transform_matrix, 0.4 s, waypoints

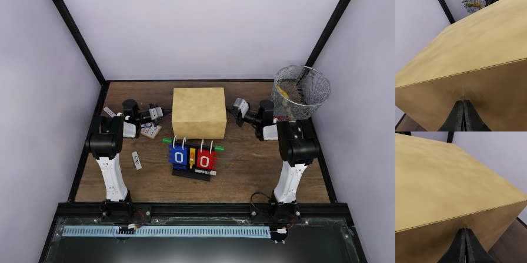R 448 -130 138, 53 83 -16, 83 -48 26, 0. L 444 144 128, 35 -93 -10, -86 -27 -44, 0. Camera -172 3 959, 52 1 -86, 0 -100 -1
right matrix: -0.140 0.834 0.533 0.448 0.278 -0.484 0.830 -0.130 0.950 0.265 -0.164 0.138; gripper: 0.000
left matrix: -0.384 -0.856 0.346 0.444 -0.240 -0.269 -0.933 0.144 0.891 -0.441 -0.102 0.128; gripper: 0.000

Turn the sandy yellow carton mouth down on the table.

right matrix: -0.151 0.836 0.527 0.446 0.276 -0.476 0.835 -0.136 0.949 0.272 -0.159 0.130
left matrix: -0.408 -0.854 0.322 0.442 -0.229 -0.245 -0.942 0.150 0.884 -0.458 -0.096 0.130
